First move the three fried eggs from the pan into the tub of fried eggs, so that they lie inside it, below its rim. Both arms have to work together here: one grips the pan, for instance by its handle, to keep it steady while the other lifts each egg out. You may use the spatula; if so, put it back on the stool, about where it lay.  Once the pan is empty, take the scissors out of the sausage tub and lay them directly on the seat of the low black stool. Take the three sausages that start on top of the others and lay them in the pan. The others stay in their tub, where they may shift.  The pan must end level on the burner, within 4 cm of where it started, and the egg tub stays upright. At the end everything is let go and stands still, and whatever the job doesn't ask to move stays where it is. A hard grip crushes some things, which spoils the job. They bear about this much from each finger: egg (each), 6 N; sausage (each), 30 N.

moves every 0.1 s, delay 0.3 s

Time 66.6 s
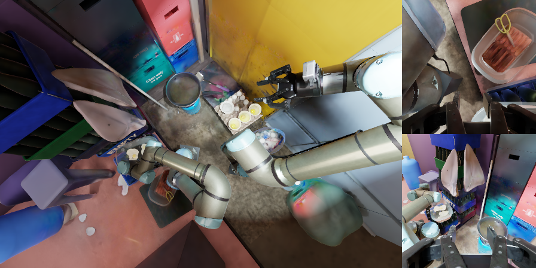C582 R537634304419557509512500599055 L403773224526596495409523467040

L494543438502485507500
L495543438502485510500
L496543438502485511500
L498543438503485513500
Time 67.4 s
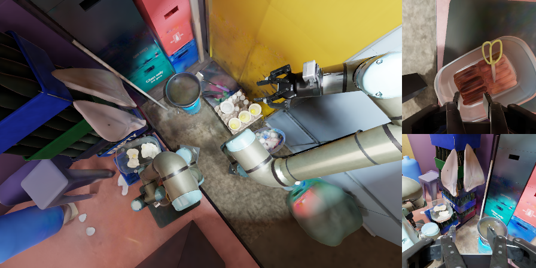C582 R537634304419557509512500599055 L398804178508599508425511435040

L497545482501495506500
L497535498
L499524500
L499510501
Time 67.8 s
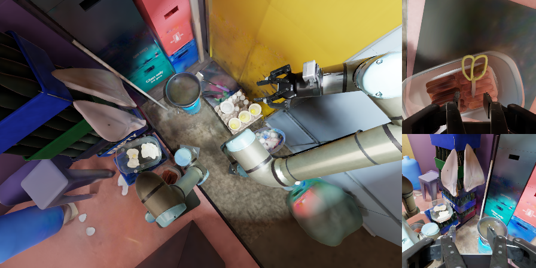C582 R537634304419557509512500599055 L398820161491599509433501426040

L499504501
hold
hold
hold
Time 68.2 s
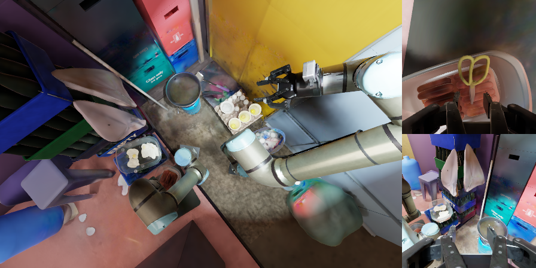C582 R537634304419557509512500599055 L397829161490599510434500425040

hold
L499506500
L497512501
L494526503500499500500
L491535504
L492538504500498500500
L494534503
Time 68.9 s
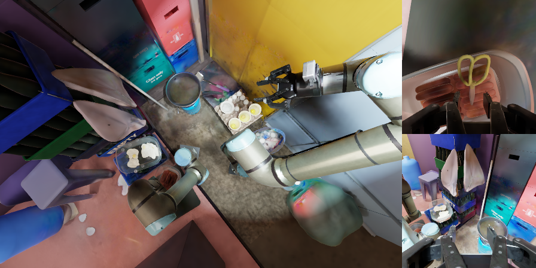C582 R537634304419557509512500599055 L396831161490599509434500425040

L496526503
L497521502
L499511501
L500505500
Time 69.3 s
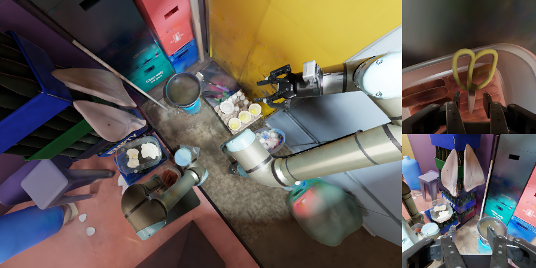C582 R537634304419557509512500599055 L394844163489599509435500424040

hold
hold
L500500500500500500460
L500500500500500500460
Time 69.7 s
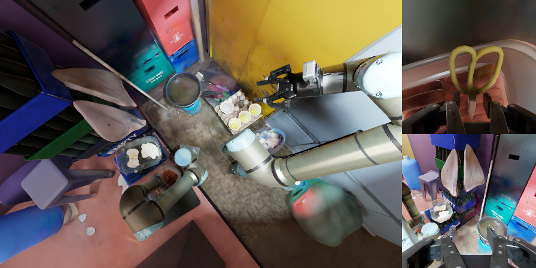C582 R537634304419557509512500599055 L393848163489599509435500424040

L500500500500500500461
L500500500500500500478
L500500500500500500488
L500500500500500500488
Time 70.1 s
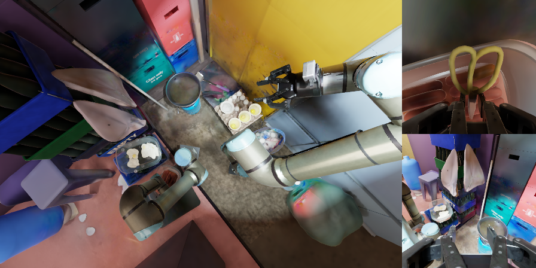C582 R537634304419557509512500599055 L393848163489599509435500424017

L500500500500500500488
hold
hold
hold
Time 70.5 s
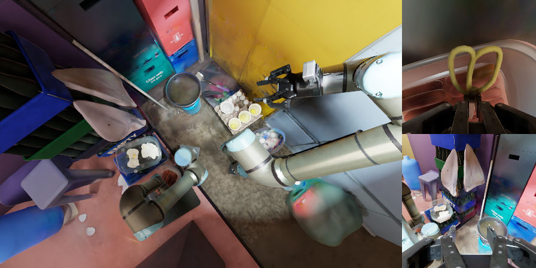C582 R537634304419557509512500599055 L393848163489599509435500424012

hold
L500494500
L500488500
L500472500
L500462500
L499453499
L499454499
L499464499
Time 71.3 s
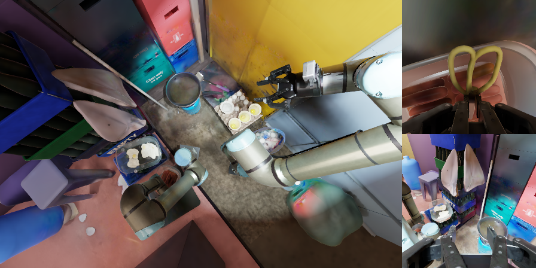C582 R537634304419557509512500599055 L393842163490599509435500424012

L500475500
L500489500
L500495500
hold
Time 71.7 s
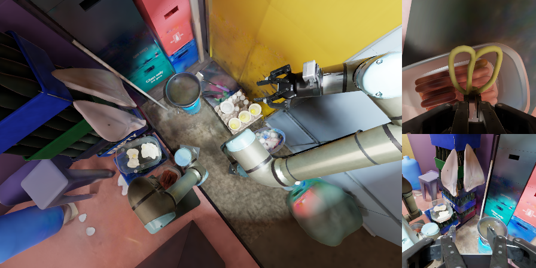C582 R537634304419557509512500599055 L393827163489599509435500424012

hold
L501496504500502498490
L503492508500503497490
L506480519500508493490
L509472526500511490490
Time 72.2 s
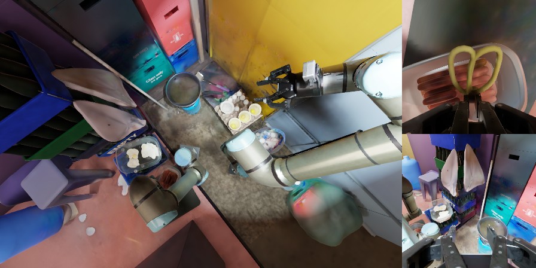C582 R537634304419557509512500599055 L393825163490599509435500424012

L511459538500516485490
L514453544500518483490
L515447550501520483490
L516446550501520484490
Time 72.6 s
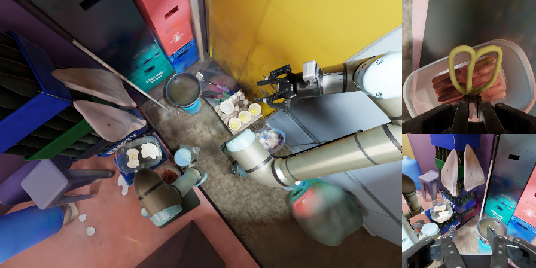C582 R537634304419557509512500599055 L396818171501599510428508431012

L515446550501520486490
L515446550501520487490
L514447551501519490490
L513446551501518491490
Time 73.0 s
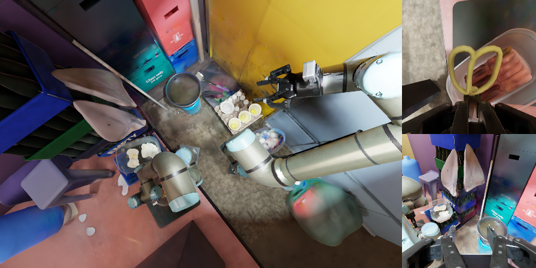C582 R537634304419557509512500599055 L401800188524597509417525451012

L513448552501517494490
L513449553501517496490
L515452555501517499490
L516453557502517501490
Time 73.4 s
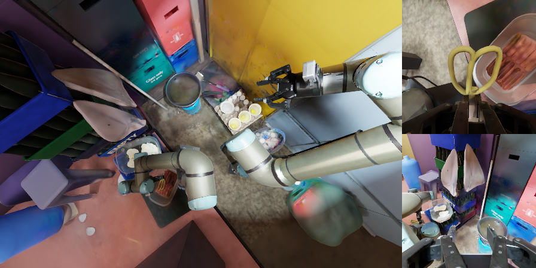C582 R537634304419557509512500599055 L407780207538592502412537472012

L518456558504517502490
L520457559505517503490
L524461559507517503490
L528463559508517503490
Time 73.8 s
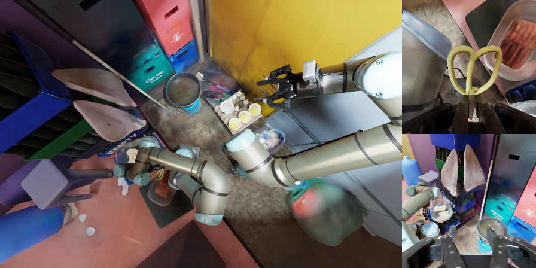C582 R537634304419557509512500599055 L412763227540592495408539492012

L532467559510518502490
L534468559510519501490
L537473560511519499490
L539476561511519498490
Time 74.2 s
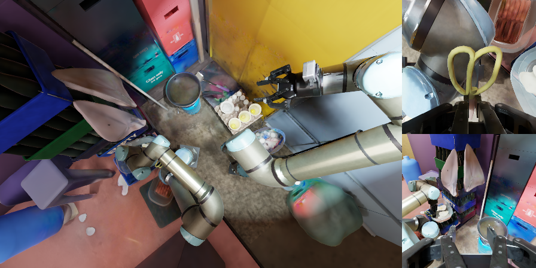C582 R537634304419557509512500599055 L421749249535593495408536515012

L541483561510519497490
L541486561508519497490
L542492562507518497490
L542495562506518497490
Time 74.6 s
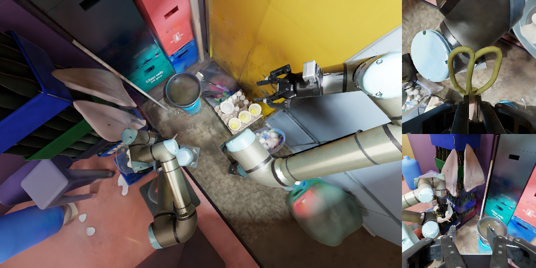C582 R537634304419557509512500599055 L434740271535593499415533541012

L544500561506517498490
L544503560505516498490
L546505559505516498490
L545507559505516498490
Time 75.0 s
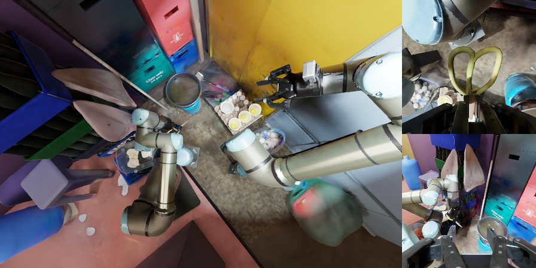C582 R537634304419557509512500599055 L449737293539592499428531563012

L546510558505517499490
L546513558505516499490
L544516558505516499490
L543518559505516499490
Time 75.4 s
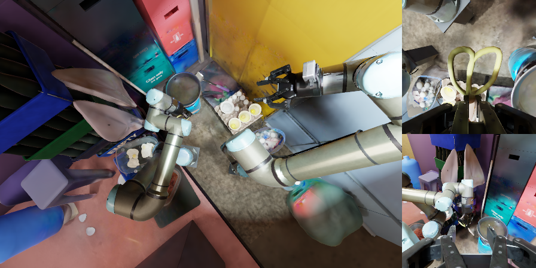C582 R537634304419557509512500599055 L465739315540592497443528578012

L541521559504517499490
L540523559504517499490
L537528558504517498490
L536531558504517498490
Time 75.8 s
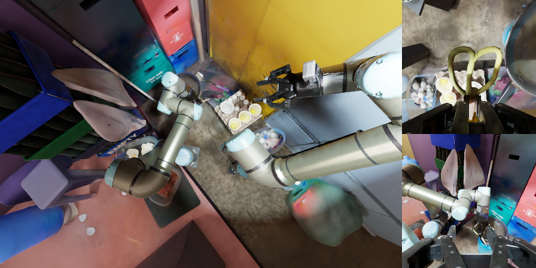C582 R537634304419557509512500599055 L481745336540591494461523589012

L533535557504517498490
L532537556504517498490
L529541554504517497490
L529544554503517497490
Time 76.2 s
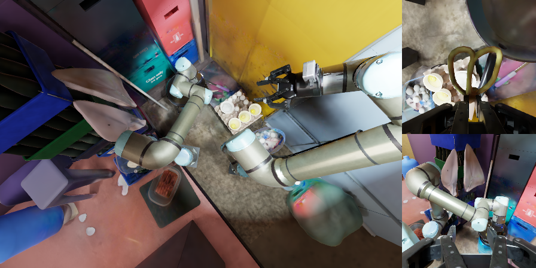C582 R537634304419557509512500599055 L494756358540591490481519596012

L526547552503517496490
L525549551503517496490
L522552549503517496490
L522553548503517496490
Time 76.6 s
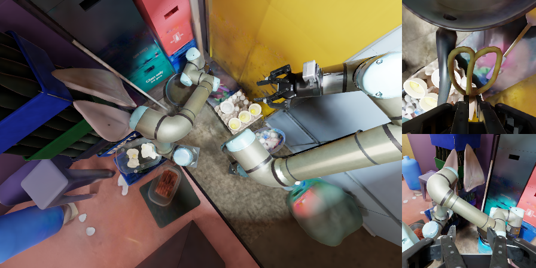C582 R537634304419557509512500599055 L505771377540590485503515599012

L520555546503517496490
L519555545503517495490
L517557543503516495490
L516557542503516495490
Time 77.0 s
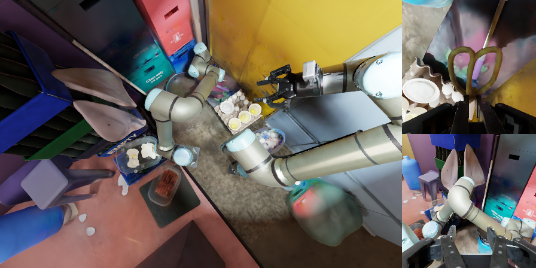C582 R537634304419557509512500599055 L513789395541589480525510596012

L514556539503515495490
L512554536503514495490
L508545525502510497490
L505538515501506498490
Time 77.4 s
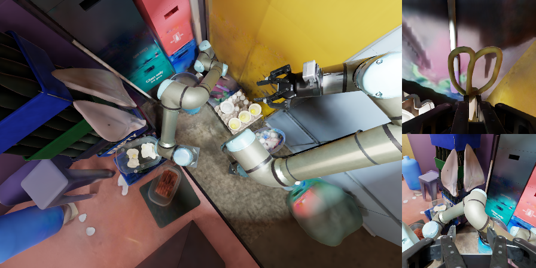C582 R537634304419557509512500599055 L519810411542587475545504589012

L502527506
L501523502
L500517501
L500515500
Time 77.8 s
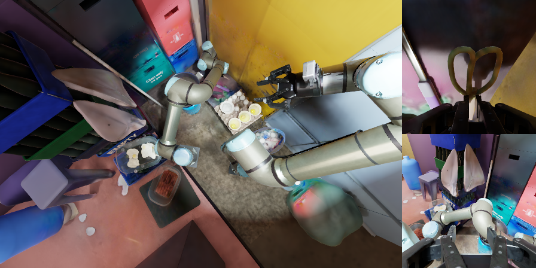C582 R537634304419557509512500599055 L522826420542586472555500584012

L500509500
L500503501
hold
hold
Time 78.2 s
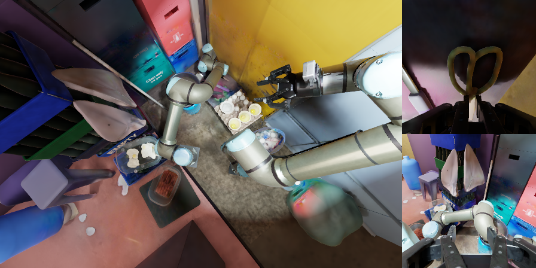C582 R537634304419557509512500599055 L522832420542586472555500583012

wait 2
L500500500500500500524
L500500500500500500524
L500500500500500500524
L500500500500500500514
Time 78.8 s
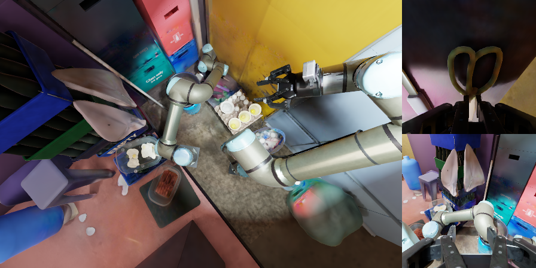C582 R537634304419557509512500599055 L522833420542586472555500583012

hold
hold
hold
L500494500
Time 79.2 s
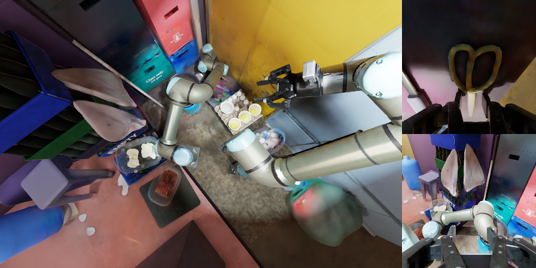C582 R537634304419557509512500599055 L522833420542586472555500583036

L500488500
L498471496500499501500
L496459493500498501500
L490449482499494502500
L487448474498491503500
L481446465497488504500
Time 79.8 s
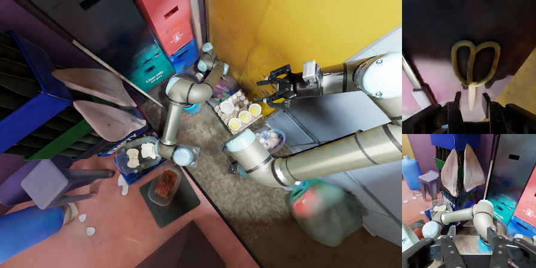C582 R537634304419557509512500599055 L522827419542586472555501584036

L480445463498488504500
L478445460498487504500
L478444459498487504500
L476444456498486504500
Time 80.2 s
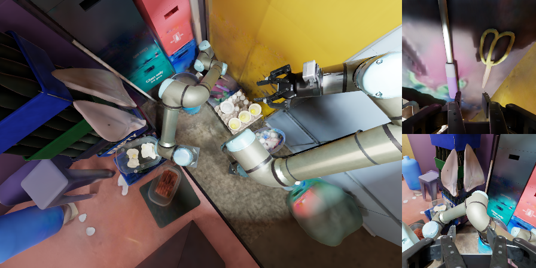C582 R537634304419557509512500599055 L517809409542587474545506589036

L476443454498485503500
L475445451498485503500
L475446450498485503500
L474449447498485503500
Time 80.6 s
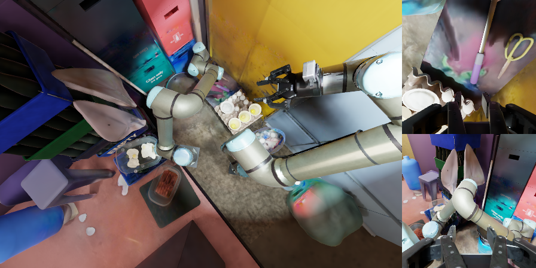C582 R537634304419557509512500599055 L508789394541588478529510595036

L474451446498485503500
L474454444497485502500
L474456442497485502500
L472461440497484501500
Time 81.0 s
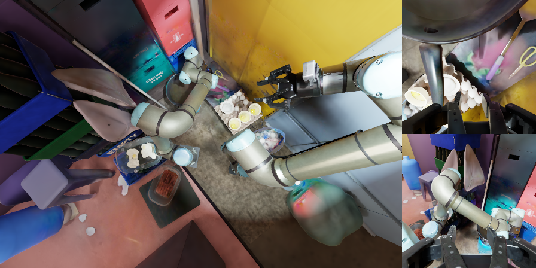C582 R537634304419557509512500599055 L499770375542589483510514599036

L471463438498485501500
L469468437497485501500
L468470437497485501500
L465475437496485501500
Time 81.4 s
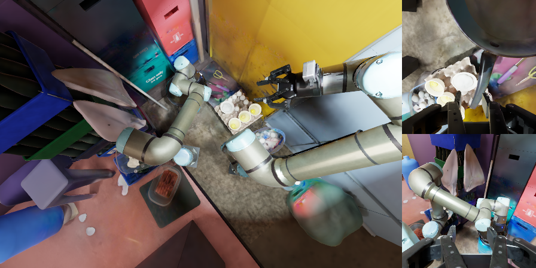C582 R537634304419557509512500599055 L490755354542590488490518598036

L464477436497485500500
L462480436497486500500
L461482436497486500500
L460486436497487500500
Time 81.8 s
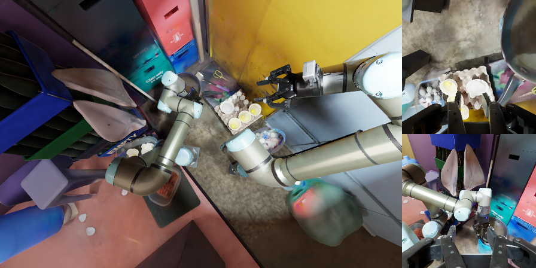C582 R537634304419557509512500599055 L478745331543590492472521594036

L459489436497487500500
L458493436497487500500
L458495437497487501500
L457500437497487502500
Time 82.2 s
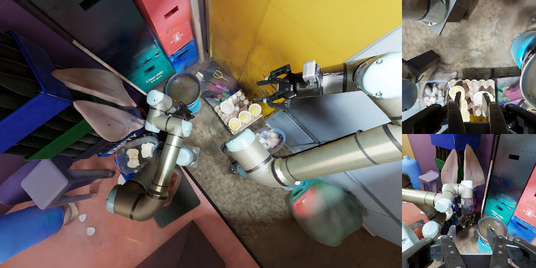C582 R537634304419557509512500599055 L464739308544590496456525586036

L456504438497488502500
L454511439497488502500
L454515441497488502500
L454521443498488502500
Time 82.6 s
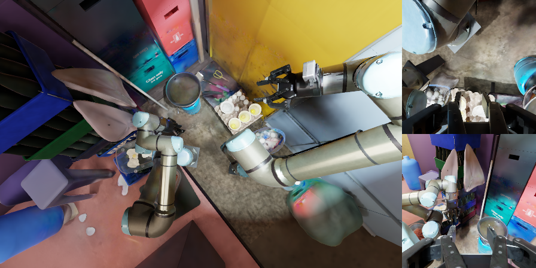C582 R537634304419557509512500599055 L449737285543590500443528577036

L454525444498489501500
L456530444499490499500
L458532444500491497500
L463535443502491496500
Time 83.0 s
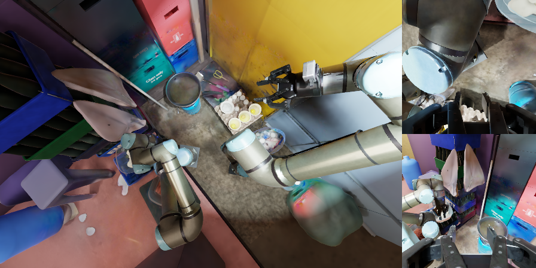C582 R537634304419557509512500599055 L432743264541591503431529567036

L466537443504492496500
L470541443507492498500
L472544444508492499500
L474548446509492501500
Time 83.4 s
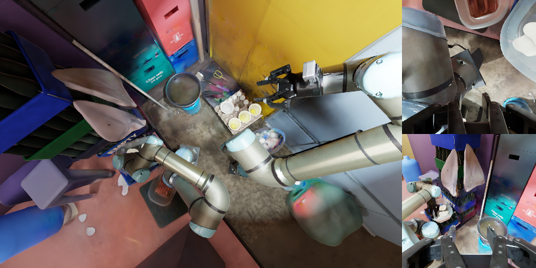C582 R537634304419557509512500599055 L417754243543590509425530558036

L476549447509492502500
L476552450510492505500
L476554451510491506500
L475556455510491509500
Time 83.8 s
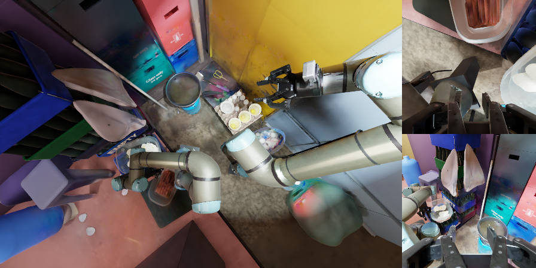C582 R537634304419557509512500599055 L407770223542588523419525553036

L475557456510491510500
L474558458510490512500
L474559459510490513500
L476560465509490513500
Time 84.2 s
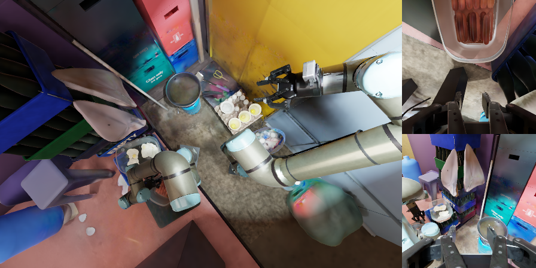C582 R537634304419557509512500599055 L398790206531587538412511546036

L479560471508492512500
L487555486506494508500
L493550498503497504500
L499535507
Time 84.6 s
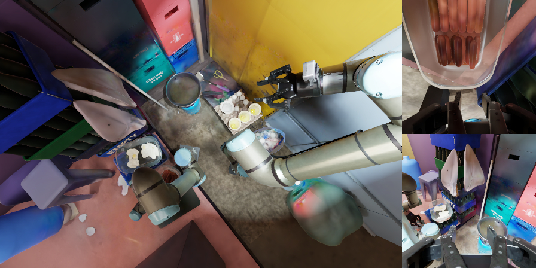C582 R537634304419557509512500599055 L389812192512585551407492535036

L500525506
L501510504
L500505502
hold
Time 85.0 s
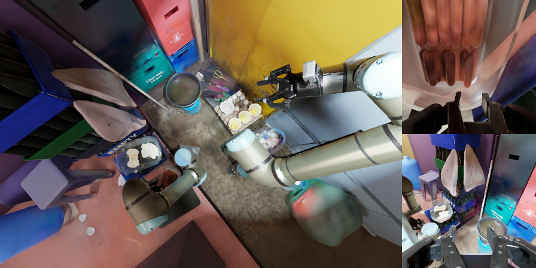C582 R537634304419557509512500599055 L386828190505584555406486531036

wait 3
L500504502
L500508503
L500521508
L500530511
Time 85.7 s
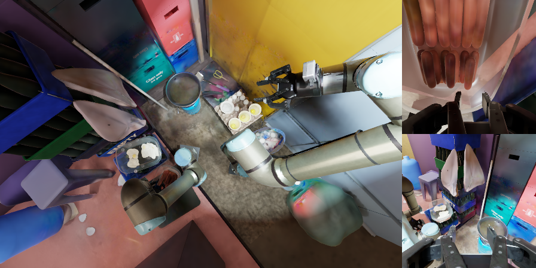C582 R537634304419557509512500599055 L386830191505584555406486531036

L501535513
L501532511500501500500
L501527509
L501523508
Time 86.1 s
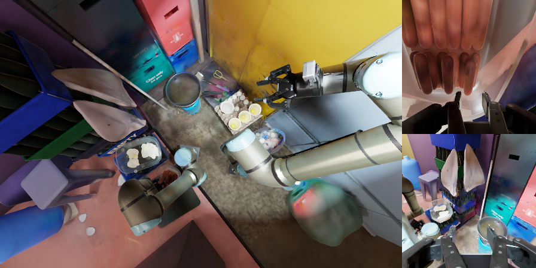C582 R537634304419557509512500599055 L386838194505584554406486531036

L501517506
L501514505
L501507502
L501503501
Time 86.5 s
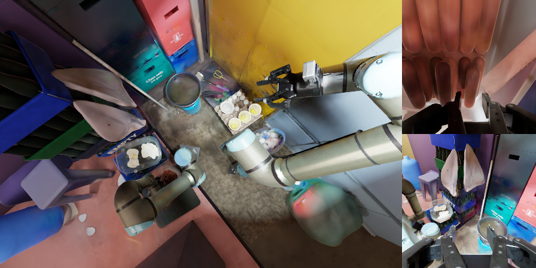C582 R537634304419557509512500599055 L387848197506584554406486532036

hold
hold
L500500500500500500484
L500500500500500500484
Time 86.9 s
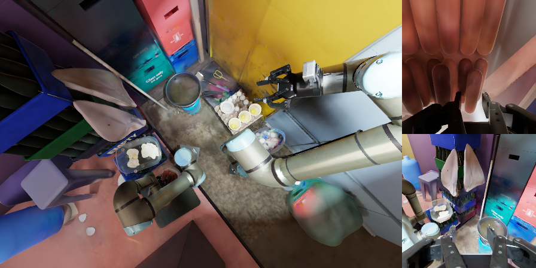C582 R537634304419557509512500599055 L387850198506584554406486532036

L500500500500500500485
hold
hold
hold
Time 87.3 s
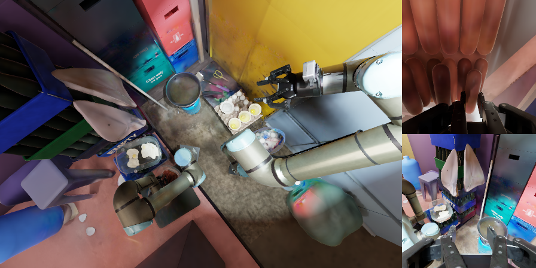C582 R537634304419557509512500599055 L387850198506584554406486532021

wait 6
L500494500
L500488500
L499475497
L499467494
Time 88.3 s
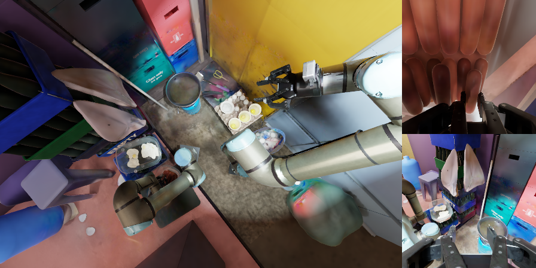C582 R537634304419557509512500599055 L387850198506584554406486532021

L498460488
L498459484
L498468485
L498478489
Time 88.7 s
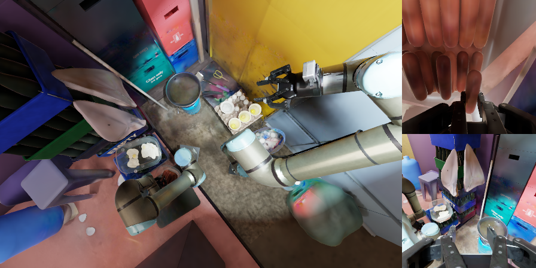C582 R537634304419557509512500599055 L387841197506584555406486532021

L499491495
L498496497
hold
hold
